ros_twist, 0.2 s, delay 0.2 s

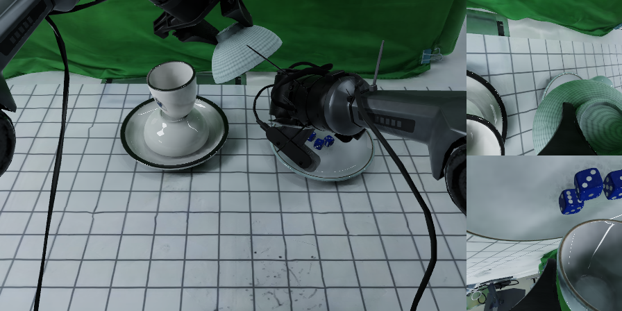R 521 -154 72, 66 -43 -62, 66 73 20, 72. L 535 21 210, 40 -60 -70, -13 -79 60, 49. Camera 20 13 505, 67 0 -74, 1 -100 1

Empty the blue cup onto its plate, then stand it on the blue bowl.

right_twist: {linear: {x: -0.005, y: 0.001, z: 0.001}, angular: {x: -0.20, y: -0.19, z: -0.01}}
right_gripper: {position: 0.032}
left_twist: {linear: {x: 0.000, y: 0.000, z: 0.000}, angular: {x: 0.00, y: 0.00, z: 0.00}}
left_gripper: {position: 0.007}
